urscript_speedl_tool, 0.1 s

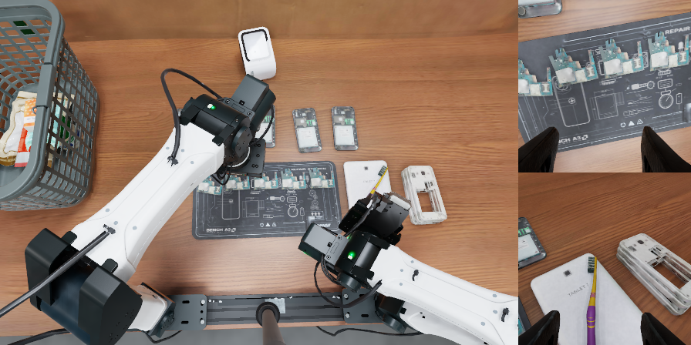R 254 654 146, 51 46 73, 83 -4 -56, 49. L -32 612 222, 12 99 12, 99 -10 -12, 50. Camera 783, 0 95 32, 100 0 0

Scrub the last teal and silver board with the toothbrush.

halt
